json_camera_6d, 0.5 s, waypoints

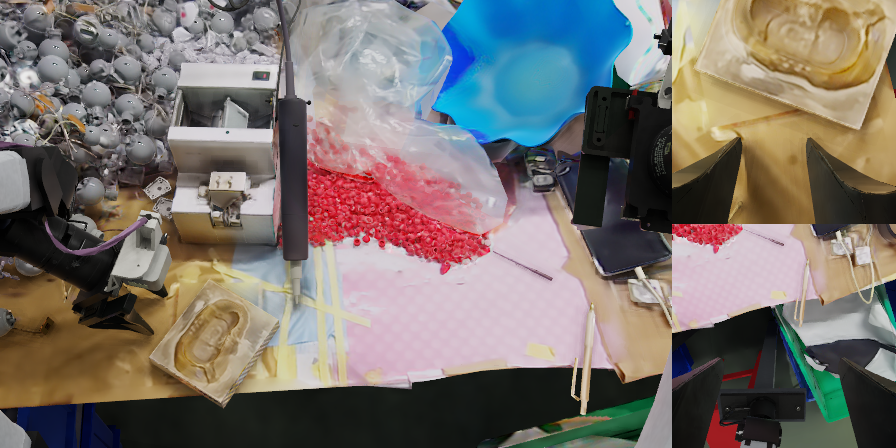R 247 -3 589, 9 5 99, 99 14 -10, 87. L -216 101 860, 73 48 49, -21 84 -51, 47. Camera 813, 0 -51 -86
{"right": {"position": [0.247, -0.003, 0.589], "rotation": [0.142, -0.989, 0.035, 0.986, 0.138, -0.097], "gripper": 0.087}, "left": {"position": [-0.216, 0.101, 0.860], "rotation": [0.655, -0.268, -0.706, -0.207, 0.836, -0.509], "gripper": 0.047}}

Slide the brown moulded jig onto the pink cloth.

{"right": {"position": [0.247, -0.003, 0.589], "rotation": [0.142, -0.989, 0.035, 0.986, 0.138, -0.097], "gripper": 0.087}, "left": {"position": [-0.183, 0.132, 0.841], "rotation": [0.648, -0.228, -0.727, -0.266, 0.826, -0.496], "gripper": 0.058}}
